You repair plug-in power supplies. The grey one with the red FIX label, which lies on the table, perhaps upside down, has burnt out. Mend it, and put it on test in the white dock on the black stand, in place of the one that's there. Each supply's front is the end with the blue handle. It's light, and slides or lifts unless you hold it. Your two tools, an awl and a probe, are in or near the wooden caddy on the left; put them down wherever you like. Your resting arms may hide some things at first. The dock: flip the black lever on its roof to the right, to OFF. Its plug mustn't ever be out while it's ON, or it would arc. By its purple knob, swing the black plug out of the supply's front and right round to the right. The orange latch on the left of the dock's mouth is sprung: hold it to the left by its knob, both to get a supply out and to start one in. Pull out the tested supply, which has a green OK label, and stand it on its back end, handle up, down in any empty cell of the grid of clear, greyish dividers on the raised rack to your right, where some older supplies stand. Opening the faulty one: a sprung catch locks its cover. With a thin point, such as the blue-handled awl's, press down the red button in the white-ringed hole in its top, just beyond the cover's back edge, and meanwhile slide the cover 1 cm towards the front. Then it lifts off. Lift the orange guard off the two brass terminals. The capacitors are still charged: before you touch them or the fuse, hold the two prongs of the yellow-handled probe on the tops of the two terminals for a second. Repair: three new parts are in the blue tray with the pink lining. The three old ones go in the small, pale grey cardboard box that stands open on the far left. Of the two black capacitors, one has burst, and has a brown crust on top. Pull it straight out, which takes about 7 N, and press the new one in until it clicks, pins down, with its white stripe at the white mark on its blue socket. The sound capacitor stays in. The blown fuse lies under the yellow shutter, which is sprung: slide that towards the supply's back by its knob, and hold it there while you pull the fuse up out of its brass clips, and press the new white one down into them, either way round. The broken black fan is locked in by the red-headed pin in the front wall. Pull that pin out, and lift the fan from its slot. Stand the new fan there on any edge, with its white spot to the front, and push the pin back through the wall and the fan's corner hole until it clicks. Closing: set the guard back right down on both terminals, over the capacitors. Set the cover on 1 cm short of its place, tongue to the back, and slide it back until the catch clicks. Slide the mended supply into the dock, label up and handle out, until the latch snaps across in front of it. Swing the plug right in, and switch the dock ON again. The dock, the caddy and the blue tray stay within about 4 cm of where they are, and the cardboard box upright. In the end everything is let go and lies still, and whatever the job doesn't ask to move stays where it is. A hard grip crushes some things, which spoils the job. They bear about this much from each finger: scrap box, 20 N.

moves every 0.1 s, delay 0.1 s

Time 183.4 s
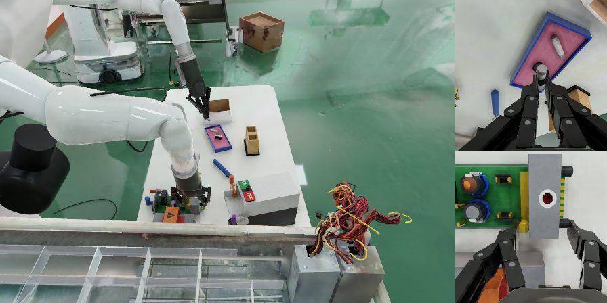C539 R472707431504597526600497497054e425585387 L477691537528591470572500569008e399577574

L507500531501492501493
L508500537502490501493
L507499523501493500493
L507500524501494500493
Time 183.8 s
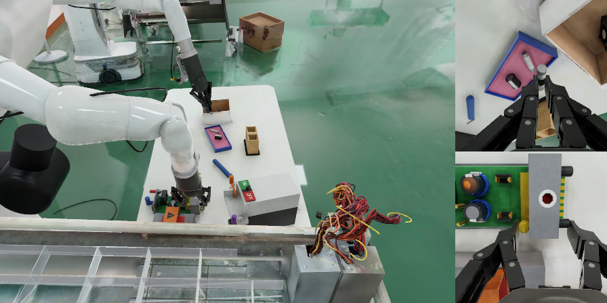C539 R472707431504597526600497497054e425585387 L479692551531592476563499578008e399576575

L508501532502492500493
L509502535503490501493
L507501523502494501493
L505513515501496500493
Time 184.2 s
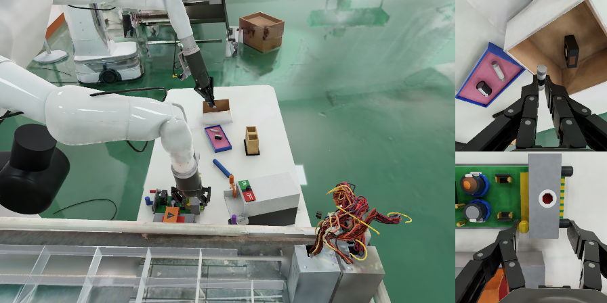C539 R472707431504597526600497497054e425585387 L482692563532593482554497584008e401576573

L504526515501495500493
L502525512501496501493
L502526504
L503532499
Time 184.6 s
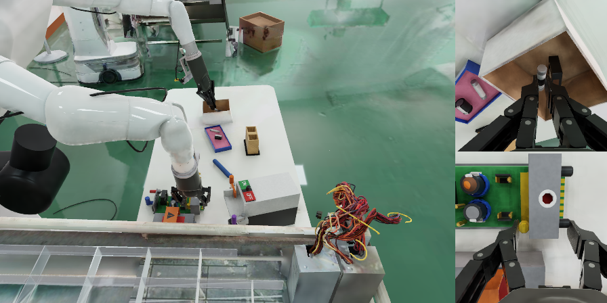C539 R472707431504597526600497497054e425585387 L483701569532594486550496586008e404581569

L500524497
L501511496
L502506500
L500504500500500499516
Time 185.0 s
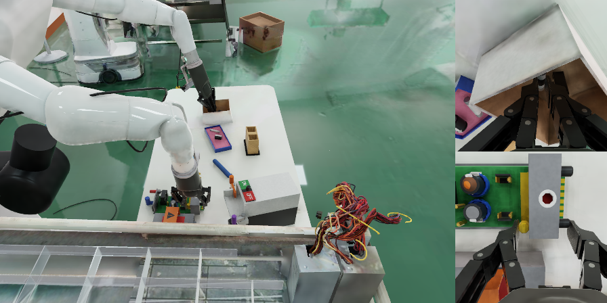C539 R472707431504597526600497497054e425585387 L483709569532594486550496587008e408586564

L501501499499500499516
L501500501500500500513e501502498
hold
L501499498
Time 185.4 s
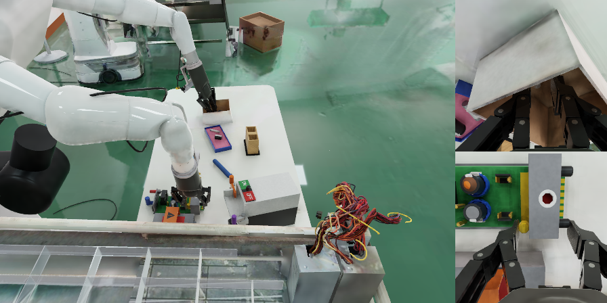C539 R472707431504597526600497497054e425585387 L483710569532593485550496587023e408587564

hold
L500500502
L500483501
L501465499
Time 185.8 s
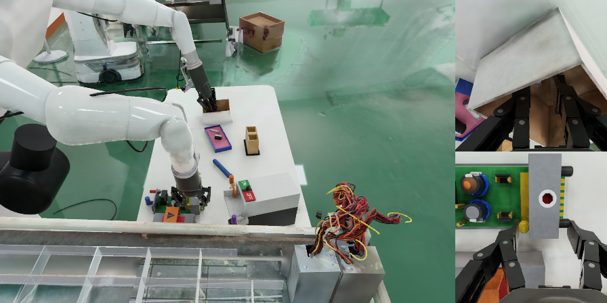C539 R472707431504597526600497497054e425585387 L483708568532593485549497587023e407586565

L502457492
L500459481
L501477471
L502495470501501499500
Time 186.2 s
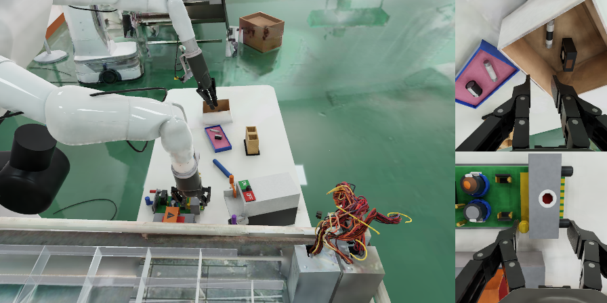C539 R472707431504597526600497497054e425585387 L484693561533593485549497587023e402577572

L501503466
L501502477
L502507482498498496500
L502512484496495494500
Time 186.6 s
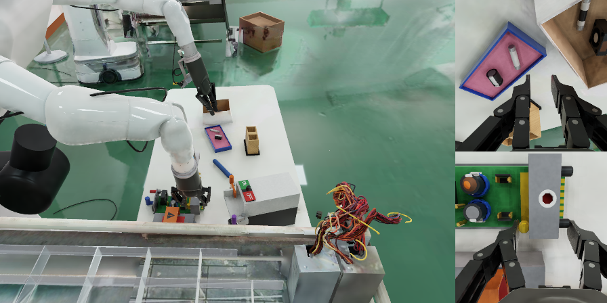C539 R472707431504597526600497497054e425585387 L485694550534593485548497588023e401577573

L499513486497496494500
L502508488498496495500
L501506492499498496500
L501506495498498496500
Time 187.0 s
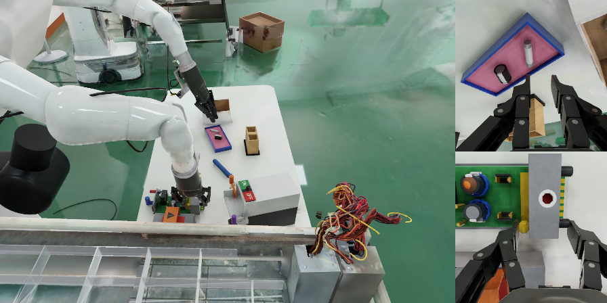C539 R472707431504597526600497497054e425585387 L485698544542589483542498591023e396581575

L500506497498497497500
L500505497498497497500
L502504495498498496500
L501505497498498497500
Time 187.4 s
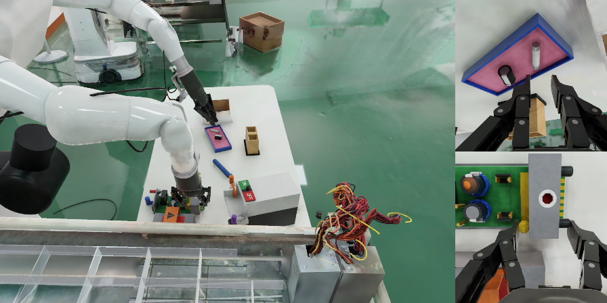C539 R472707431504597526600497497054e425585387 L485701542547587482538499593023e393583576

L502504496498498497500
L502502498499498497500
hold
L502498501
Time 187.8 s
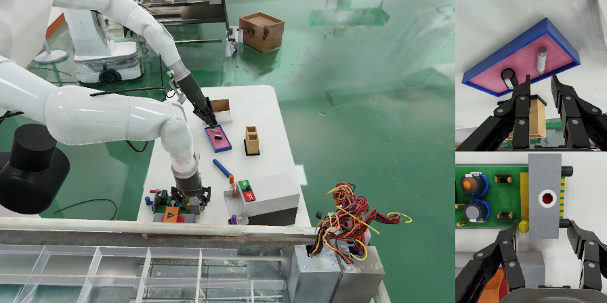C539 R472707431504597526600497497054e425585387 L485703540550585481535500594023e390585576

L503497501
L502498500
hold
hold
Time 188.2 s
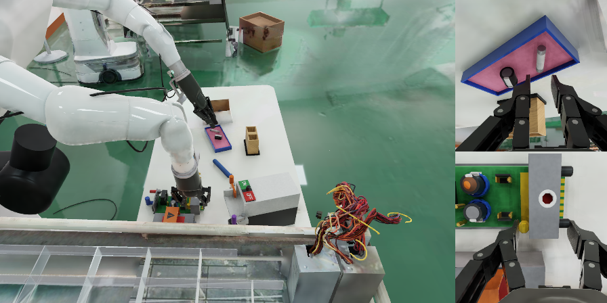C539 R472707431504597526600497497054e425585387 L485703540550584481535499594023e390585576

hold
hold
L500505500
L500510500
L499511499500501501500
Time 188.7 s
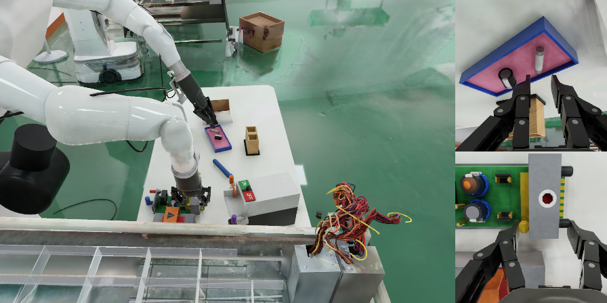C539 R472707431504597526600497497054e425585387 L486704541551584482535499594023e390585576

L499509498
L500508499
L500508498
L498509498
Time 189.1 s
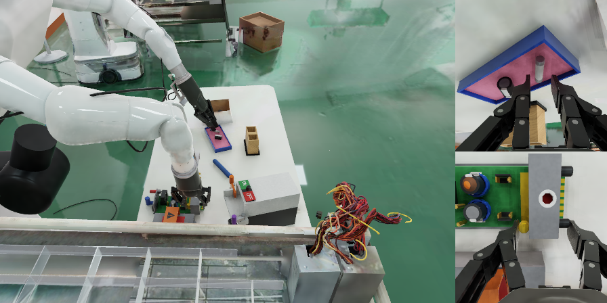C539 R472707431504597526600497497054e425585387 L486707541550585481536499593023e391587574

L499507498
L499504499500501500477
L499502499500500500477
L499501500499500500488
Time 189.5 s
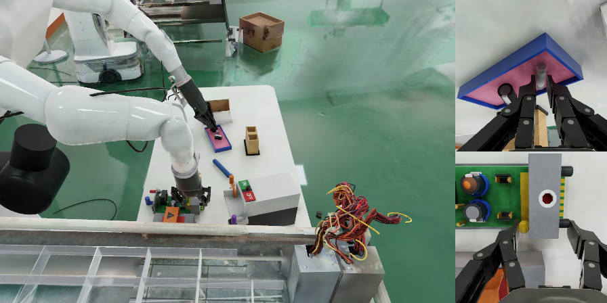C539 R472707431504597526600497497054e425585387 L485709540550585481536499593010e391589574

L499501499500501500493
L499501501500499501493
L499501500501500500493
hold
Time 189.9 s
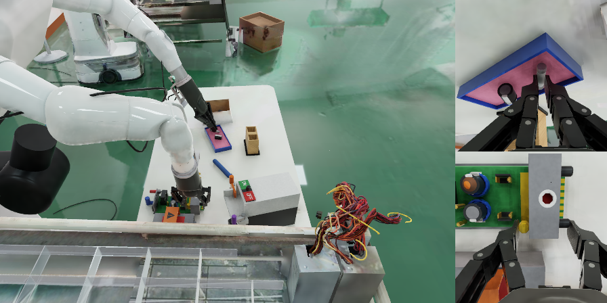C539 R472707431504597526600497497054e425585387 L485709540550584481536499593008e391589574

hold
hold
hold
L499485499
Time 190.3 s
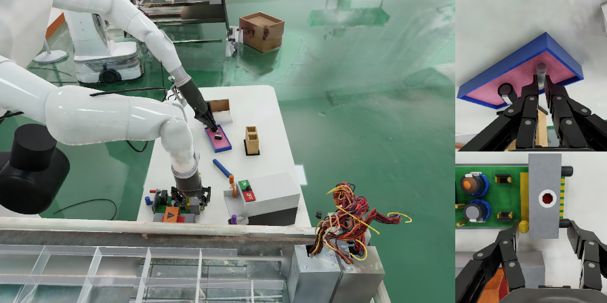C539 R473707431504597526600497497054e425585387 L486709540550584481536499593008e391588574

L499469499500501501493
L501469488501507500493
L497480474501511501493
L494489471501510502493
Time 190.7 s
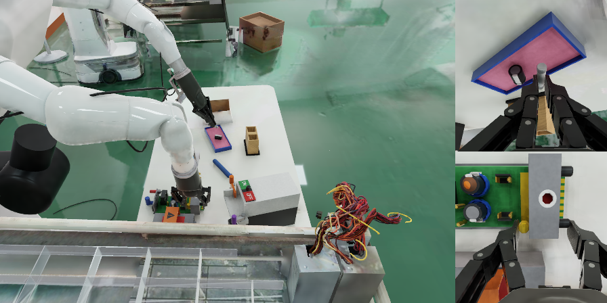C539 R473707431504597526600497497054e425585387 L484701536547586479543499590008e392583576

L495493470501510501493
L494497467501513501493
L494498467501513502493
L495497467500512501493
